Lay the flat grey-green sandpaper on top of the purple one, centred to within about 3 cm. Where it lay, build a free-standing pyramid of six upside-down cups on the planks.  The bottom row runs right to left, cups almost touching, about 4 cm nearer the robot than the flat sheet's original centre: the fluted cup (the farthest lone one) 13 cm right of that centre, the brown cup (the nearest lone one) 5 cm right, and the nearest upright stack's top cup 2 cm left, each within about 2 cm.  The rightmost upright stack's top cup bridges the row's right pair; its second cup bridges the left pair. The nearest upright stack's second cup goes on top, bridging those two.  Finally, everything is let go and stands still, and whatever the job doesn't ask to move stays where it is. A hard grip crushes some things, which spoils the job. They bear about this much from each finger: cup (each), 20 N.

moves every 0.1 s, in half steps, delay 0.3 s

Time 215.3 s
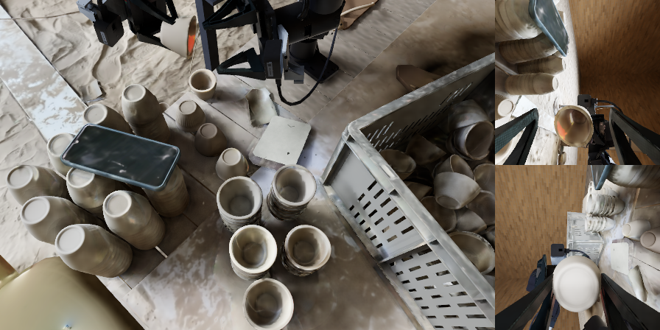C563 R470592356565514425482598502054 L486590343405516472481402508083

R504556491510496561500 L518544458483518448500
R500560488513496561500 L521542455483518448500
R497562486513496561500 L521540455483516448500
R496570484515496560500 L520538453482516446500
R494578485517496561500 L520538453484516445500
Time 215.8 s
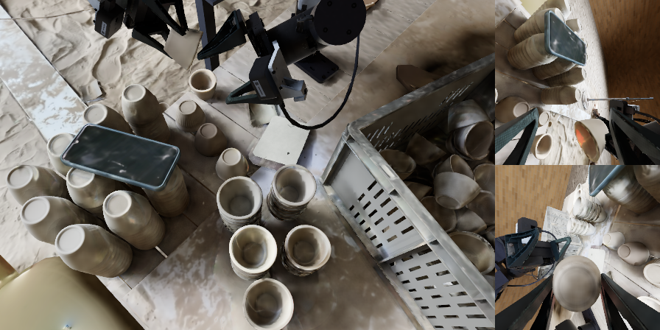C563 R472593353558536427448586502054 L488592330411541478454415525083

R494580485517498561500 L521536450486516446500
R494574485516498562500 L519538451486516446500
R492568486516496562500 L521538450486516446500
R490566482514496563500 L521538450486516446500
R488564482514498563500 L521536447486516446500
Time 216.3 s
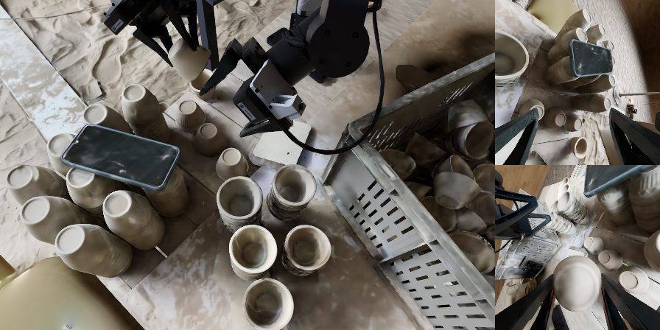C563 R474597349543556430422562501054 L491593315427563475433438541083

R487566484514498563500 L523536446486514446500
R487566484516498562500 L523536446488514445500
R485568485514498559500 L524536448489512447500
R482570484514500554500 L523534451488512449500
R480562493512502539500 L520532473496508463500
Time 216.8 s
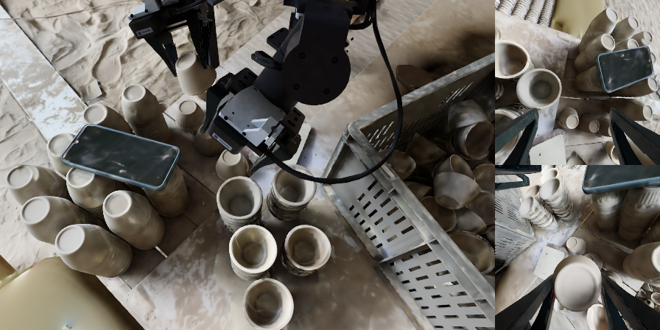C563 R476602346523570433405530499054 L494596301447579470422469554083

R480564493511502528500 L516530484500506470500
R481564494509502520500 L512526489501506477500
R485568492508502519500 L508524489503506480500
R490572494508500514500 L504524495504504486500
R494576497507500510500 L502524504507504492500
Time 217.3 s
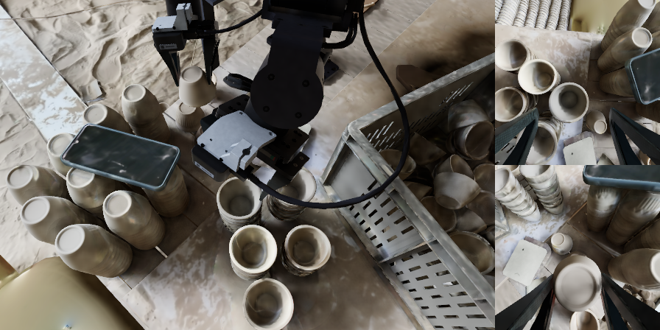C563 R476608344506576435400507498054 L497597292466587464420494560083

R492572498508500507500 L499524507509502495500
R493566495507500505500 L498524508510502497500
R493562495507500505500 L498522508508502498500
R494562497507500505500 L495522507508502498500
R493564499507502505500 L495520507508502498500
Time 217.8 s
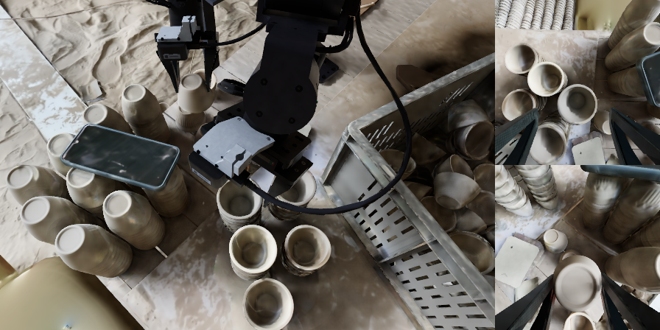C563 R475612344503576436400502498054 L498598290470588462421500561083

R493560499507502505500 L497516506506502499500
R493554499507502505500 L500510504
R495550498506500503500
R496548500508500502500
R496550500508500502500
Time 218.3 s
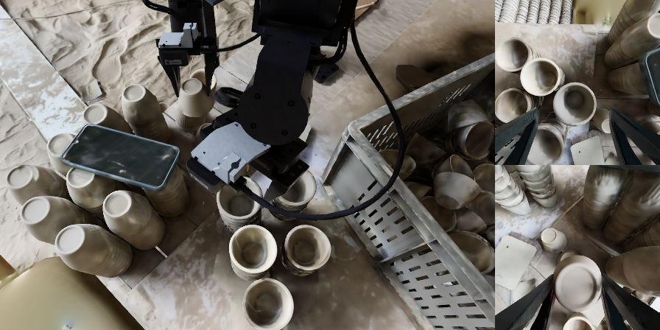C563 R475615344502576435400502498054 L497600291471589465422499562083

R496550502508500502500
R495544503508500502500
R495530503506500503500
R495508498
R496496497
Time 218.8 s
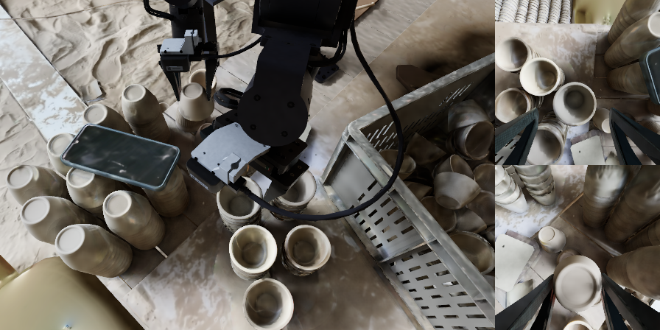C563 R475618344502577437400501498054 L497601291471589466422499562083

R496494497
R499494498
R499494498
R499494498 L498496501
R499494498 L498496501
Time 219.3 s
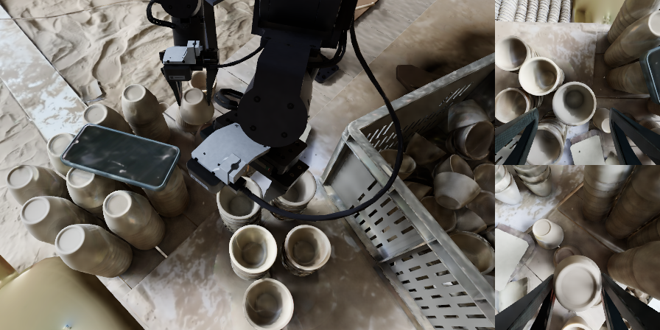C563 R475622344501579438400500498054 L497601291471590466422499563083

R501494497 L500496500
R502494499 L499494498
R501494497 L499494498
R499494498 L499494498
R499494498 L501494497
R499494498 L501494497
R502494499 L499494498
R502496499 L500494500
L500494500
L500494500
L500496500
hold
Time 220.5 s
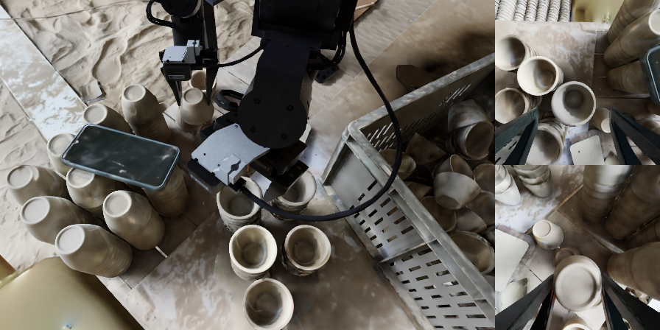C563 R475621344501578438400500498054 L497601291471590466422498563083

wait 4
R500502500 L500506500
R500504500 L500512500
R500510500 L500524500
R500518500 L500536500
R500524500 L499540498
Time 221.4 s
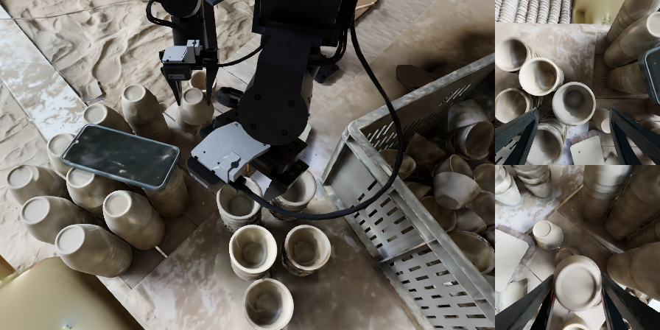C563 R475621344501578438400500498054 L497601291471589465422499563083

R499530503 L500536496
R500536504 L499528494
R499538507 L499518494
R498536505 L497516495
R498536505 L498516496
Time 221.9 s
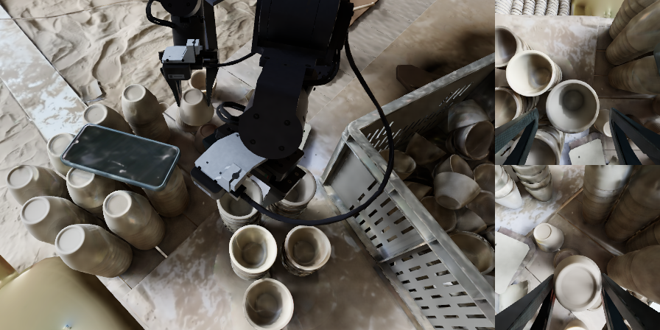C563 R475621343501577437400500498054 L497607292471590467422498563083

R499538507 L499520498
R500538509 L499518498
R499538507 L499516498
R499536507 L500512500
R499534507 L502510499
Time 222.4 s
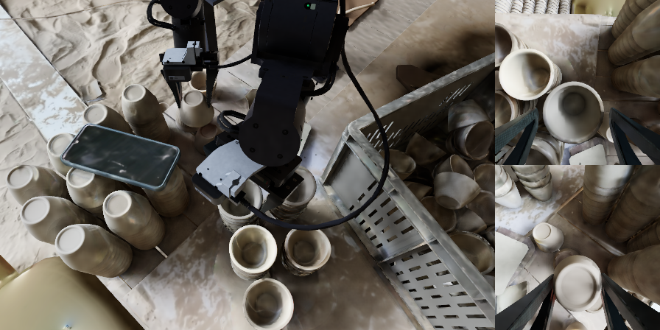C563 R475622343501577436400500498054 L497610291471589466422499563083

R499532507 L501508502
R500522504 L501506502
R501508502 L501506502
L501506502
R500496500 L501506502
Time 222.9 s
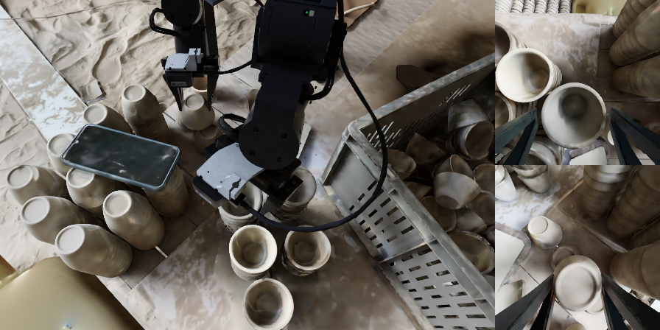C563 R475626344501578438400500498054 L497611290471589465422499563083

L501504502
L501504502
hold
hold
hold
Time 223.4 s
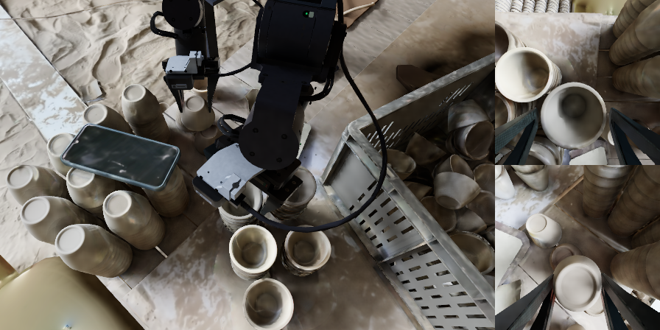C563 R475627344501578438400500498054 L497612291471589465422499563083

hold
hold
R500496500
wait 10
R500498500
R500500500
R500500500499500498514 L500500500500500500495
R500500500499500498512 L500502500500500500495
R502500499499500498507 L500500500500500500494
R503500501 L500502500500500500494
L500500500500500500494
L500500500500500500494
L500500500500500500494
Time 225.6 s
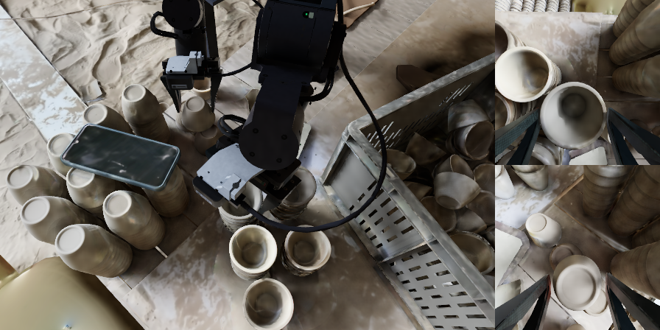C563 R475627344501578438400500498066 L497612291471589466422499563076

L500500500500500500495
hold
hold
hold
hold
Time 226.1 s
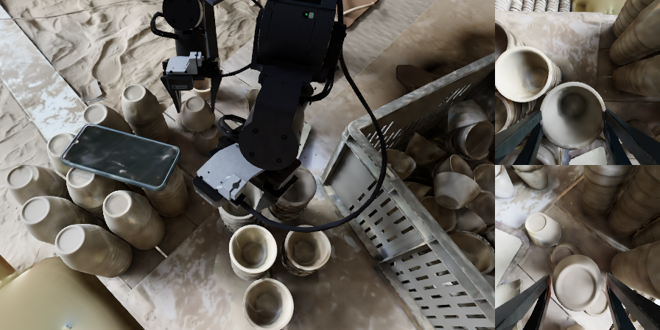C563 R475627344501578438400500498066 L497612291471589466422499563068

L500500500500500500495
L500500500500500500495
L500500500500500500495
L500500500500500500507
hold
R501494502
R500486504
R500470512 L500492500
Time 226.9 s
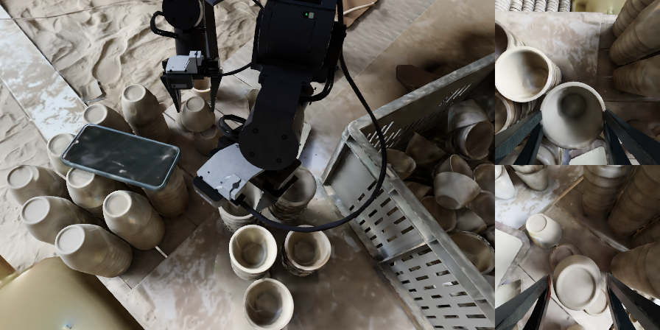C563 R475627344501578438400500498066 L497612291471589466422499563067

R499456519 L500482500
R497448524502502492500 L500462500
R495446528502502483500 L500440500
R492456527503502471500 L496422502500498504500
R484464525503504460500 L494422510504498507500
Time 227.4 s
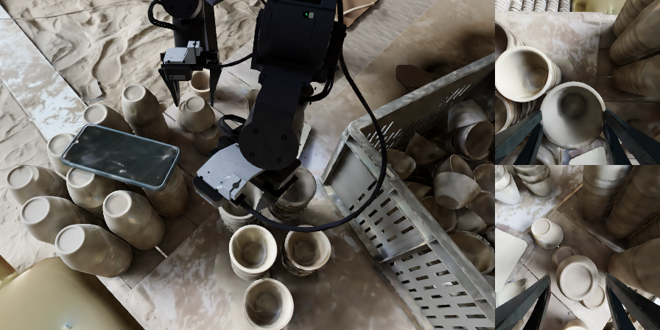C563 R475622345501577436400500498066 L497612291471589466422498563067

R479478525504504452500 L490446533511496517500
R483490527505504447500 L486464549519494526500
R491492525505502443500 L480480568525490537500
R495484521501502440500 L477478579525488546500
R497472515497500440500 L475474584523484551500
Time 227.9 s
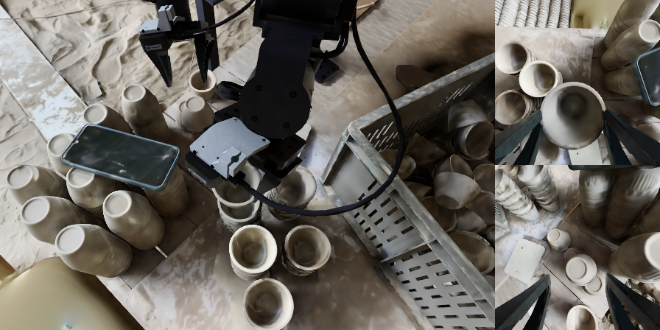C563 R472611349514573434402520501066 L496599292467588466422495562067

R497466515495500441500 L470470575521484555500
R498464513493500440500 L465468569517484557500
R498464513493500440500 L464468563515484558500
R495464512493500440500 L463468561515484558500
R494460510493500440500 L464466559516486559500
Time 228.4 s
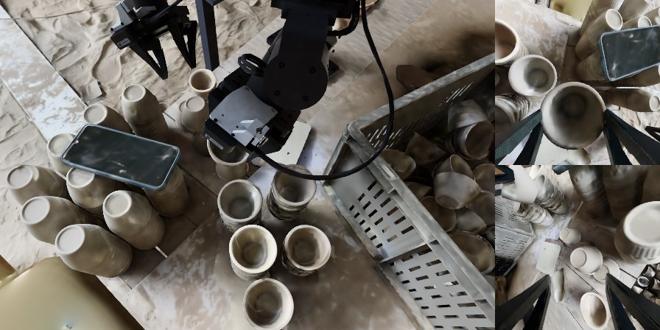C563 R468609353536565433415553506066 L493599309449583478422466552067

R494458510493500440500 L464464559516486559500
R492456511490500439500 L464464559516486559500
R491454512490500439500 L464462559516486559500
R489452513490500439500 L465460558516486559500
R488448511489502442500 L464458556516488559500
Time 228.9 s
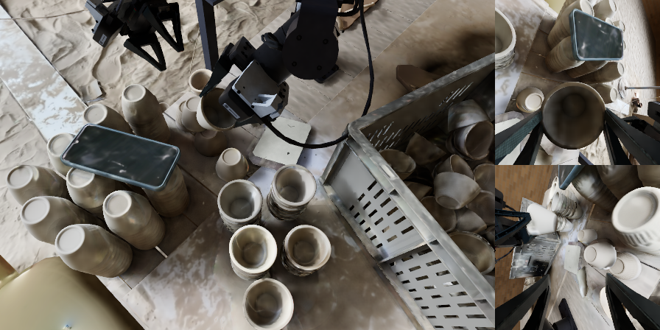C563 R465604356553547429440579508066 L488599324428567482432437537067

R487448509489500442500 L465458558516488559500
R487446509488500445500 L464456556516488559500
R482446510486500446500 L464454559516490559500
R486454508490500456500 L463450554514490559500
R487464505491500466500 L470448546511490553500
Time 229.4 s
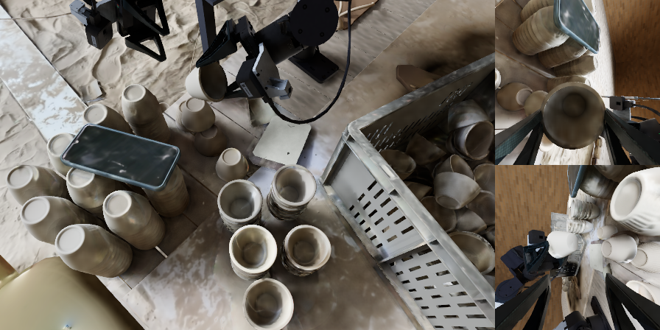C563 R463599359562524425473596508066 L485599339413544480452414518067

R488476500494500476500 L476446531509492545500
R489492497496500484500 L480446522505492538500
R488506495499500489500 L485450515502492533500
R489518492501500493500 L487460514502492529500
R489524492504502495500 L490464507500490525500
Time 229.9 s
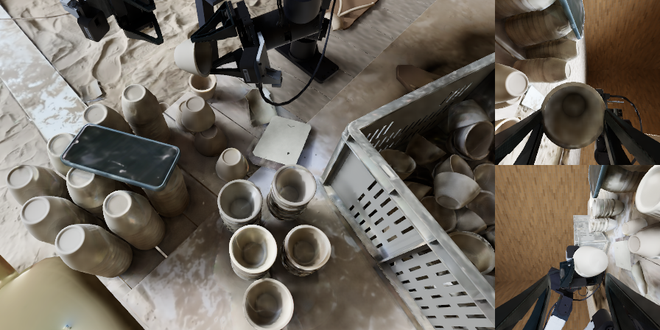C563 R461590362565504424497600502066 L480598352405521478478403503067

R489526492504502495500 L493466504498492522500
R489526492 L495468503496492518500
R490524494 L496470505498492517500
R494516497 L495472507498492517500
R497504499 L496474505497492515500
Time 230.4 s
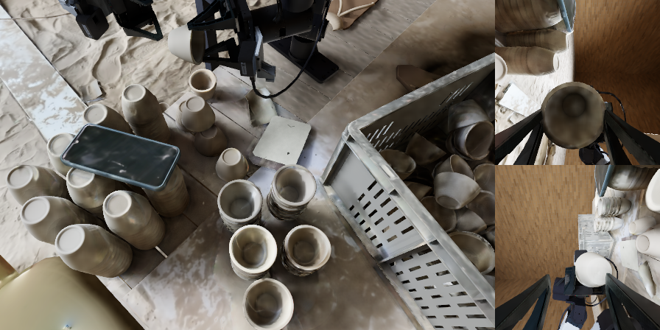C563 R461589361565500424501600501066 L477596356403510476491400497067

L498476496495492512500
L500474491493492508500
L501476490492494507500
L501478493492496507500
L499480494492496507500
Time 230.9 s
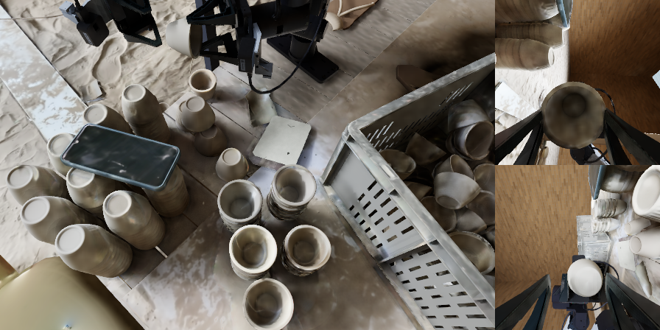C563 R460592361564500423502600502066 L477595359403505475496400494067

L499482494493498504500
L500490496
L501494497
L499494498
L500496500
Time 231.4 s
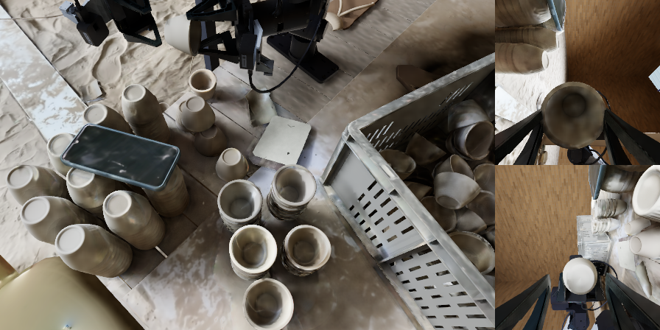C563 R460592361564500423502600502066 L477593358404502473499400497067

L499496498
L499496498
hold
L500496500
L500496500
L500496500
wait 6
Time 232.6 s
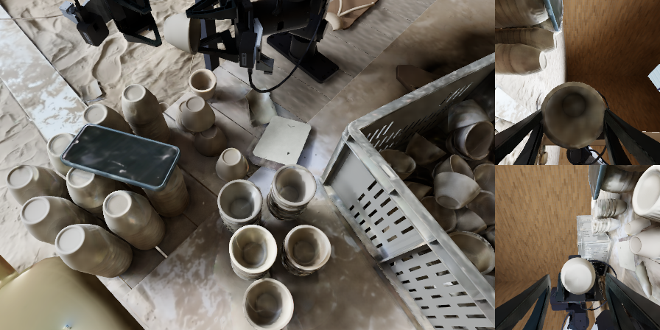C563 R460592361564500423502600502066 L477592358404501473500400498067

hold
hold
hold
hold
R506500499
R512500498
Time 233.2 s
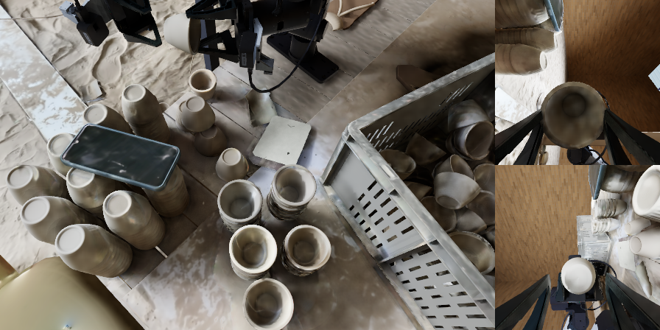C563 R460592361564500423502600502066 L477592358404501473499400498067

R528500494
R539500492
R536500494
R536500494
R528498496
R528498496
R529496498
R522494499
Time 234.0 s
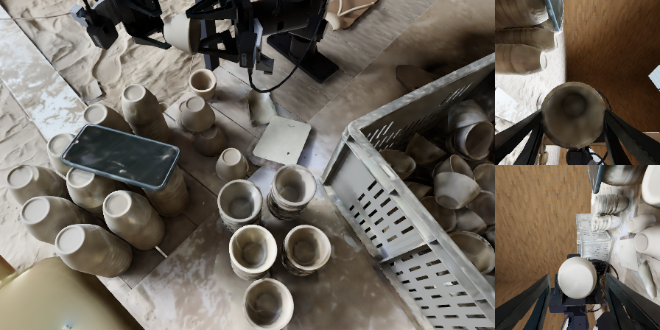C563 R465592360565501424502600502066 L477592358404501473499400498067

R522492499
R522492499
R523492501
R520492503
R515490503
